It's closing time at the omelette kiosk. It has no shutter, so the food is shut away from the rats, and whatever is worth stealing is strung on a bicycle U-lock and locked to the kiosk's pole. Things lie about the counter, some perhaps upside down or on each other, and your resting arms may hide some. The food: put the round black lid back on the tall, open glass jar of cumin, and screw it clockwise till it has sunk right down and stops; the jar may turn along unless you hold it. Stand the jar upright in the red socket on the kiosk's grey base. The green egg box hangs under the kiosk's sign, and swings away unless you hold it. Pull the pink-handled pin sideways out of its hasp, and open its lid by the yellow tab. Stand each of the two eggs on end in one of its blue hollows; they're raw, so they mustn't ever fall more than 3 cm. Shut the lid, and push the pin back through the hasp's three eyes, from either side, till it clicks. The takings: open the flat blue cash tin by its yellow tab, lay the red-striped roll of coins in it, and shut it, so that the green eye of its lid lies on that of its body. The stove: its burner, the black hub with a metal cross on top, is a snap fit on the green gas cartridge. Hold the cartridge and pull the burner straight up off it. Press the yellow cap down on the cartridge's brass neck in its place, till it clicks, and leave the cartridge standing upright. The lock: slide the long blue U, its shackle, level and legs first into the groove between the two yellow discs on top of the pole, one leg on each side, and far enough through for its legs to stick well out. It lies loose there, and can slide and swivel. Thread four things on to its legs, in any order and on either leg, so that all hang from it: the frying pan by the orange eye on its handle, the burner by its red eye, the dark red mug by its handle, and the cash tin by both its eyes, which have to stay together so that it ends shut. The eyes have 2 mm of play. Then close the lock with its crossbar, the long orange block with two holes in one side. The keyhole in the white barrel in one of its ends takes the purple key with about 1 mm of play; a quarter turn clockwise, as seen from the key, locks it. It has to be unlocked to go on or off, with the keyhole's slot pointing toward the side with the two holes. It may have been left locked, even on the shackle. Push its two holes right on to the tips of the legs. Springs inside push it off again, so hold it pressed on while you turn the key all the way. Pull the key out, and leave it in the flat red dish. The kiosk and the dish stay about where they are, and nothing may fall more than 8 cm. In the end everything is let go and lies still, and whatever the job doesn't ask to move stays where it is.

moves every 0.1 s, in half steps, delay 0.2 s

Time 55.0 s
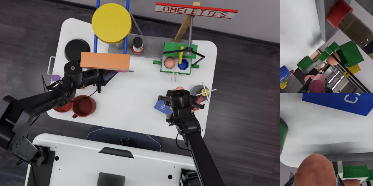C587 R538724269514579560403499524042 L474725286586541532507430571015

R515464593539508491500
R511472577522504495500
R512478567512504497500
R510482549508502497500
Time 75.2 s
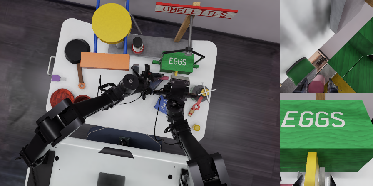C587 R533726277510550586599501488026 L520732278585543532509430571025

R508474435494494485500 L456476471513510509500
R528482414485482457509 L473476455533528522500
R547492402476472434509 L487484441549542539500
R560502392468462417500 L498496428560558549500
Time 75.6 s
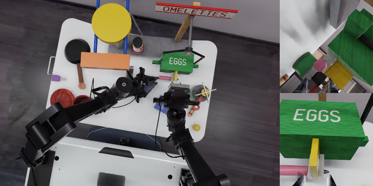C587 R534720266509551586599491494030 L513727274584545531518424563025

R567506387465456409500 L501502423567566553500
R566510390459448408500 L505508439571572552500
R562512394455444409500 L511512452570576550500
R546518412451438411500 L512518466570580546500
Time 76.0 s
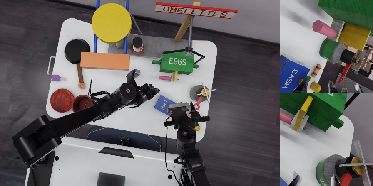C587 R546717247517558580580444523034 L515724260578559518558420514025

R536522427447436412500 L513524472568586544500
R528516444448430418500 L513532474563590543500
R525508457450428421500 L511532473559594541500
R521508459449424427500 L511530471555598536500
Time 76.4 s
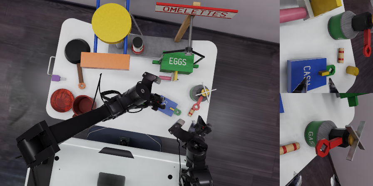C587 R555718232523570568518428567034 L520725256566575507563449441025

R521508459447424430500 L510528469550602532500
R519506457448420436500 L510528469544604529500
R521506457449418440500 L510528467541608527500
R519508459449416446500 L508528467535608522500
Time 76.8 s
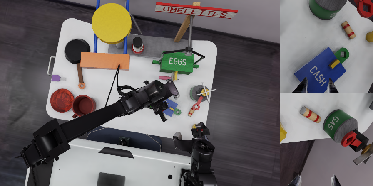C587 R559719227526578558464452580034 L524726253554584496525480405025

R517508460450418450500 L506526467530606519500
R510506469460434464500 L499522472520582514500
R507504475471452477500 L493520477512558513500
R502502486483474490500 L494514483503532508500
